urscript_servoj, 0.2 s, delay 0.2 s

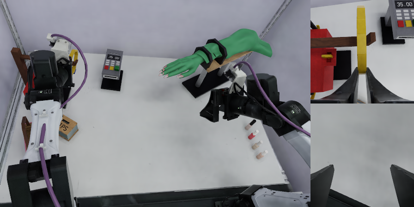R joints 25 68 76 -50 -2 11, 278 -157 265, 66 36 -66, 33 -93 -18, 88. L joints 9 84 65 -3 17 5, 448 330 237, 92 -15 -36, -16 -99 1, 12. Camera -118 200 859, 56 -21 -80, -11 -98 18
servoj([0.4382, 1.1929, 1.3343, -0.8769, -0.0390, 0.2001]) # right
rq_move(0) # right
servoj([0.1527, 1.4582, 1.1351, -0.0543, 0.3046, 0.0836]) # left
rq_move(221) # left

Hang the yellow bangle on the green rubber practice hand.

servoj([-0.0027, 1.3916, 1.0986, -0.0551, 0.1341, 0.0098]) # left
rq_move(255) # left
